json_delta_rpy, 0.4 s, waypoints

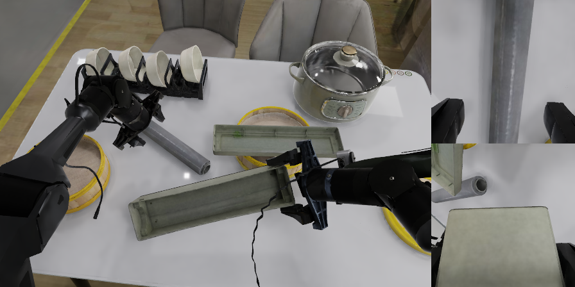R 315 -114 188, 36 61 -70, -74 -28 -62, 80. L 493 195 116, 33 -15 -93, 77 -53 35, 60. Camera 13 -6 734, 59 4 -81, 7 -100 0

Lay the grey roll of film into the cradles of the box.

{"right": {"position": {"x": 2.4, "y": -3.0, "z": -6.4}, "rotation": {"roll": 4.3, "pitch": 6.9, "yaw": -7.6}, "grip": 0.44}, "left": {"position": {"x": -0.1, "y": 0.1, "z": -0.3}}}
